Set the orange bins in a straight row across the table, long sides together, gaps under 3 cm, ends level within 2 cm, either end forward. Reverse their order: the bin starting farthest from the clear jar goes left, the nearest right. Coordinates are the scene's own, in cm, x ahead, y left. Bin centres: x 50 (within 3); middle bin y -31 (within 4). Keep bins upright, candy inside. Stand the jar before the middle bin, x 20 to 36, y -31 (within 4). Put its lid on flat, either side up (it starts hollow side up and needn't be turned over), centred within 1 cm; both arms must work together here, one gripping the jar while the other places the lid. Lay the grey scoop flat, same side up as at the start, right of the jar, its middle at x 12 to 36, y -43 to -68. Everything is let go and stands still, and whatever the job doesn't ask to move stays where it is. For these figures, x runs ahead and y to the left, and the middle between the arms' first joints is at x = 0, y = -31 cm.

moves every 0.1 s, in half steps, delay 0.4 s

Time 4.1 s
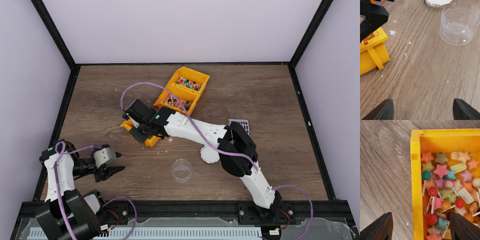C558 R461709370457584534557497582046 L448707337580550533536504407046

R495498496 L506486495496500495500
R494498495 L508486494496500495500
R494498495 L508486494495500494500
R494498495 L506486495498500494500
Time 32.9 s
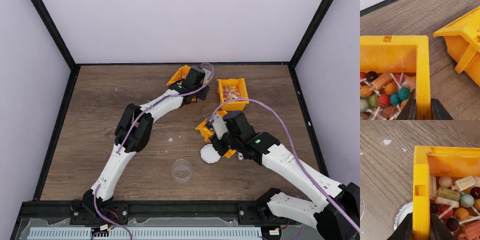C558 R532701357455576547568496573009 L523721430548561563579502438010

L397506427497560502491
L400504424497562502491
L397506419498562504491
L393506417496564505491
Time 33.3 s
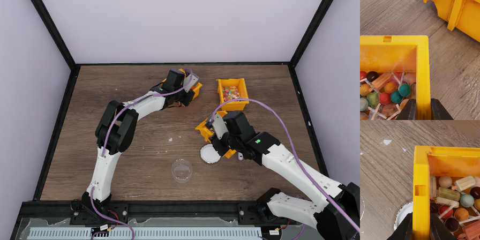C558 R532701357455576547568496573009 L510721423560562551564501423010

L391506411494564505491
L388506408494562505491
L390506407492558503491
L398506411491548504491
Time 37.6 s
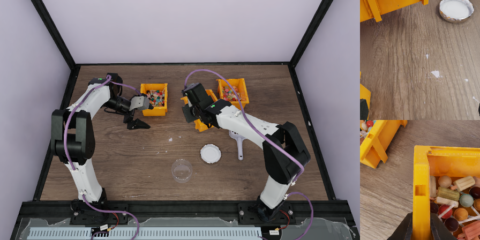C558 R510705396477576561591496540009 L475708374582555489488497401087

R497574547491532491492 L528572410507506475500
R502570533491526491492 L526570437506502481500
R507560520493520490492 L521542465508498484500
R509552516493518490492 L519524479505498484500
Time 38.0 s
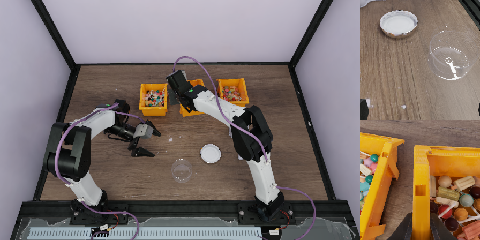C558 R500711416487573567598498521009 L481717348586545477476497403087

R510544510496516491492 L512506486501498487500
R510540507496514491492 L508496487496498488500
R516534501496512491525 L505490484493500490500
R515530497494510492525 L502490476489500491500
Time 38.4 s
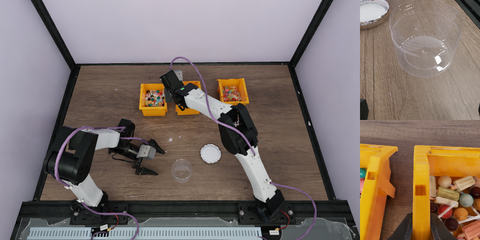C558 R497719421492574566599498514009 L484729340587544478475502403087

R514532492493508490522 L503490473487500492500
R513536491491506491500 L502492472484500492500
R513540488490506493500 L500492470485502493500
R515544487489506491500 L500490470485502493500
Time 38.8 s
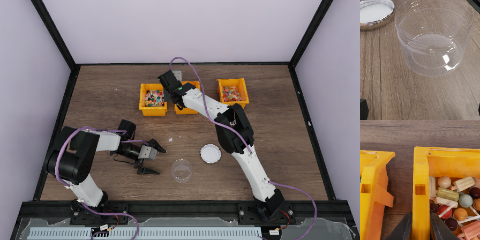C558 R497719424494573568599498511033 L484729342588543481476507403087

R515544487489506491500 L500492470485502493500
R515544487489506491500 L500490470485502493500
R515544487489506491500 L500490470485502493500
R515544487489506491500 L500490470485502493500
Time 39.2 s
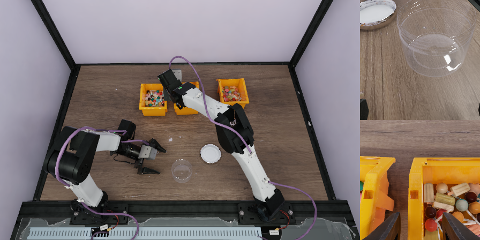C558 R497718424494572569599498511033 L485729342588543481476507403087

R515542487489506491500 L500490470485502493500
R512534486491504491500 L500490470485502493500
R507518490494502495500 L500492470485502493500
R505504494 L500490470485502493500
R502504493 L500490470485502493500
R502504493 L500492470485502493500
R502504493 L500492470485502493500
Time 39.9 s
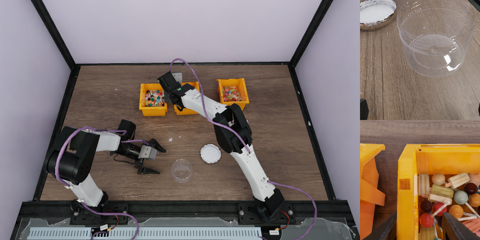C558 R498723423498575566600496509033 L485729342588543481476507403087

R504504495 L500490470485502493500
R504504495 L500490470485502493500
R502504493 L500492470485502493500
R502504493 L500490470485502493500
R504504495 L500492470485502493500
R502504493 L500490470485502493500
R502486489500500497500 L500490470485502493500
R499468486 L500492470485502493500
R494428475506500498500 L500492470485502493500
R488390464512500499500 L500492470485502493500
R489350458516500501500 L500490470485502493500
R495314456521500505500 L500490470485502493500
R555332470516500508500 L500492473485502493500
R611372483508502507500 L500494473488502494500
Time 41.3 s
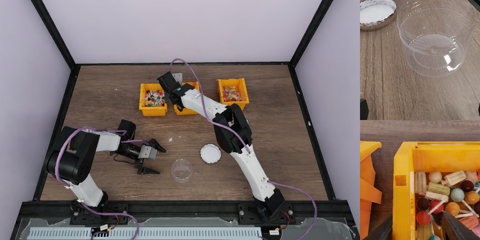C558 R499722421500576565599493508033 L485729342588543481476507403087

R658426486498502504500 L498494474486502495500
R676466500492502503500 L498496474488502497500
R671486504490498503505 L500494476489500495500
R652486498491492504505 L499494478489500495500
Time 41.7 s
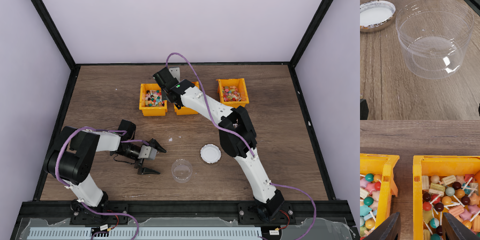C558 R500703415498571570599494508033 L485728342589541481476506403087

R640478495492486506505 L499494478489500495500
R637470491494486509500 L500492480492502496500
R640468495494486509500 L501492482492502496500
R641474494493486508500 L501492482492502496500
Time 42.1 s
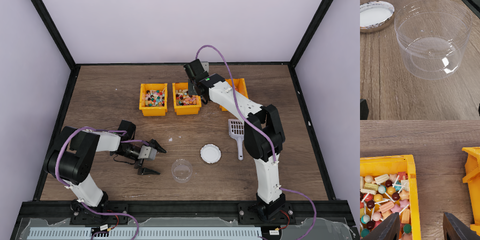C558 R532702417506576564600493500037 L485729341589541480476505403087

R637486494492484506500 L500492483492502496500
R632500491489482505500 L500492483492500496500
R591528496491480504505 L500492483492500496500
R552548507491480504505 L500492483492500496500
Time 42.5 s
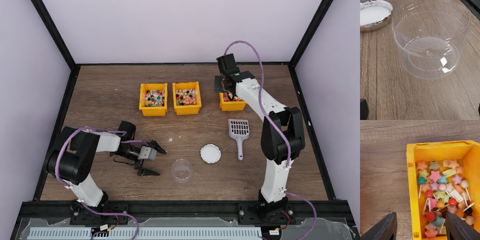C558 R557700418505579561600495498039 L485729341589541480476505403087

R507554510494480505500 L500492483492502496500
R482560516495480504500 L500492483492502496500
R480542510498484504500 L500492483492502496500
R484522505501488504500 L500492483492500496500
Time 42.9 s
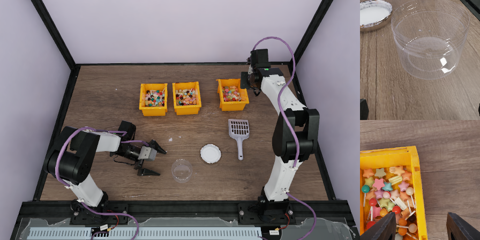C558 R581701420505582558600496497043 L485729341589541480476504403087

R486510501502490503500 L500492483492500496500
R486510498501490504500 L501492484492500496500
R486512498501490504500 L499492486494502495500
R485512496501490504500 L499492486495502496500
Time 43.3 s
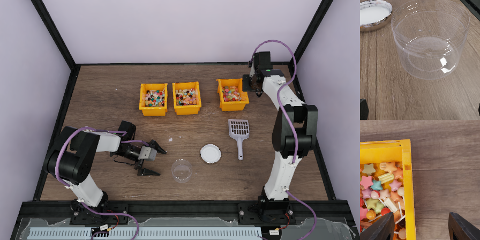C558 R580707422503583556600496500043 L485729341589541480476504403087

R486512495500490503500 L499494486495502496500
R486512495500490503500 L501494487493500498500
R485514493498490504500 L501494487495500496500
R486514495498490504500 L499494488495500496500
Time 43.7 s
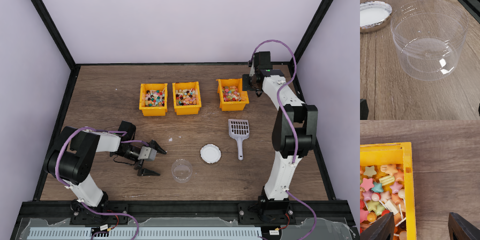C558 R580706422503582557600496501043 L485729340589540479476504403087

R485514493498490504500 L501494487
R486514495498490504500 L499494486495500496500
R488514494498490504500 L499494486495500496500
R488514494498490504500 L499494486493500498500
R488514494498492504500 L499494488495500496500
R485514493498492504500 L499494488
R485514493498492504500 L500494490
R485536506498490504500 L499494488
R483556517498490504500 L499494488
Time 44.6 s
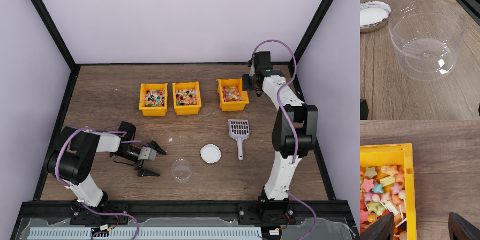C558 R580706423503582557600496501043 L485729340589540479476503403087

R483558517498490504500 L499494488
R481560519498488504500 L499494488
R481544519502488503500 L499494488
R480536520505488504500 L499494488
R479534518504488505500 L500494490
R481532514502488503500 L501494494
R479524508501488504500 L500494497
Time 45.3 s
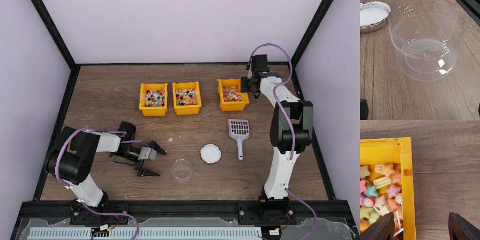C558 R580715426503583555600496502043 L485729340589540479476503403087

R480520507502488503500 L500494500
R480516510504490505500 L500496500
R480518510504490505500 L500496500
R480520507501490504500 L500496500
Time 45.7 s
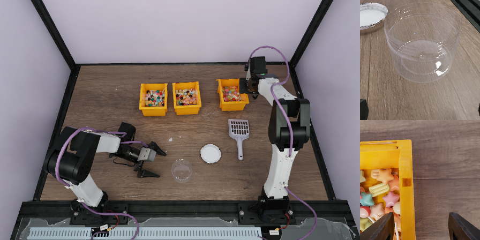C558 R580719428502583555600496502043 L485729339590539478476502403087

R481518504501490504500 L500496500
R480512503501490504500 L500496500
R480508503504490505487 L500496500
R480510503504490505487 L500496500
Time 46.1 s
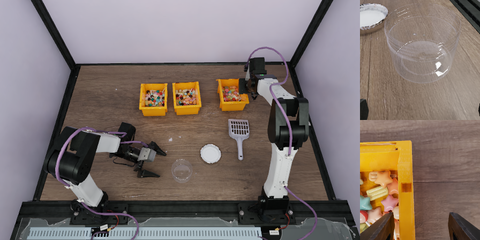C558 R580721429502583556600496502043 L485728339590538478476502403087

R480510503504490505461
R480512500501490504469
R483514497500490503484
R486516495498492501491
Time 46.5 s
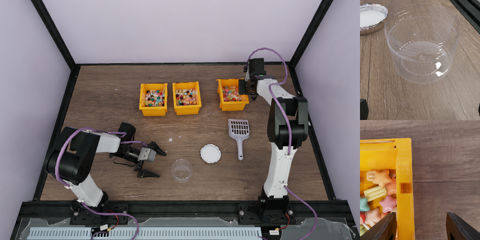C558 R580721429502583556600496502032 L485728339590538478476502403087

R486516495498492501491
R488516494498492501491
R488516494498492501491
R488516494498492501491
